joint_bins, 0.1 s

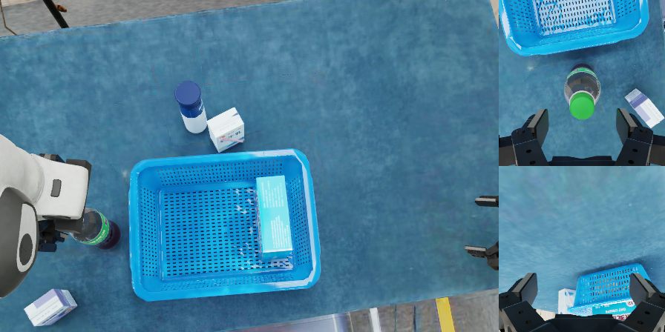R joints -47 29 -4 -138 53 126 -26, 314 -456 148, 26 65 -71, -90 43 7, 85. L joints -2 -9 -1 -158 -1 149 53, 387 232 288, 0 -1 -100, -98 18 0, 62. Camera 216 -38 1086, 26 -3 -97, -11 -99 0

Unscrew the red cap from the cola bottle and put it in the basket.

120 141 131 131 125 112 117 255 128 128 128 128 128 128 128 185
